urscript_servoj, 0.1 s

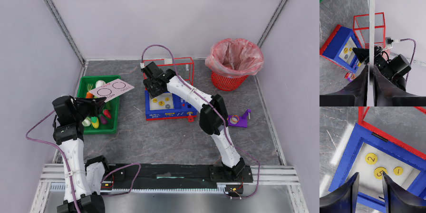R joints 45 130 121 -51 7 11, 385 63 122, 43 28 -86, 53 -85 -1, 36. L joints 21 43 47 -33 30 -74, 263 279 268, 88 -22 -42, 40 -11 91, 6. Camera -159 7 949, 49 3 -87, 1 -100 -3
servoj([0.7839, 2.2649, 2.1187, -0.8867, 0.1166, 0.1884]) # right
rq_move(143) # right
servoj([0.3620, 0.7516, 0.8241, -0.5730, 0.5200, -1.2829]) # left
rq_move(237) # left

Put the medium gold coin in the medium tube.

servoj([0.7829, 2.2714, 2.0427, -0.7829, 0.1364, 0.1942]) # right
rq_move(142) # right
rq_move(255) # left
